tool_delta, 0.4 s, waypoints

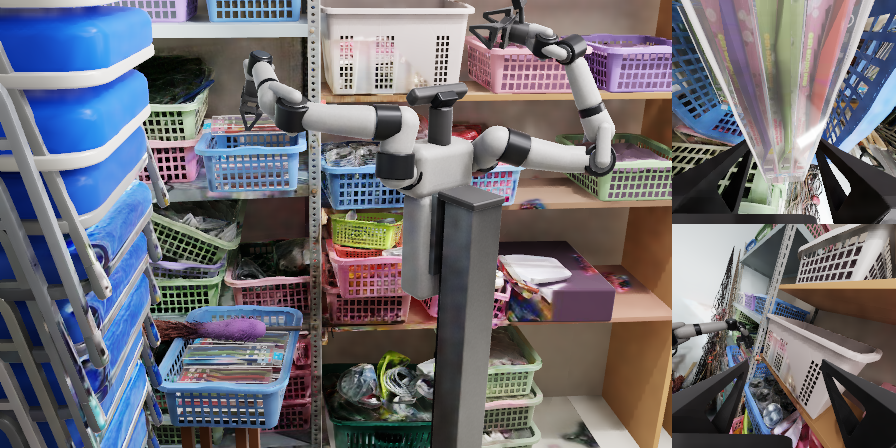R 381 147 1948, -85 -20 48, 52 -31 79, 89. L -257 439 2076, -22 96 20, 7 22 -97, 71. Base. Camera 1061, 0 34 94, 100 0 0

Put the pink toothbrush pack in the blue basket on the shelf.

R500500500500500500500 L502453504503498498484 B500500500
